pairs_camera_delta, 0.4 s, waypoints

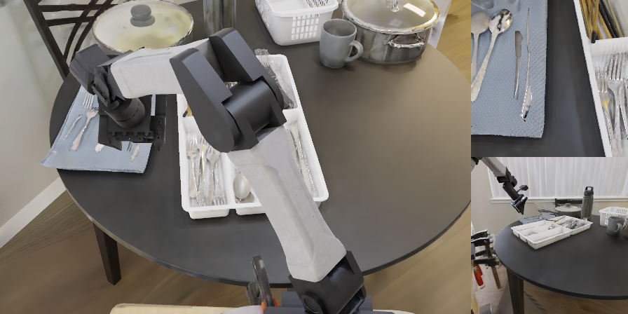R -189 -20 1009, 3 17 98, 100 1 -3, 73. Camera 819, 0 -70 -71

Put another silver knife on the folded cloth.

position x=-4 y=-19 z=-14 rotation rx=+3.1 ry=-1.9 rz=+2.7 grip=+1
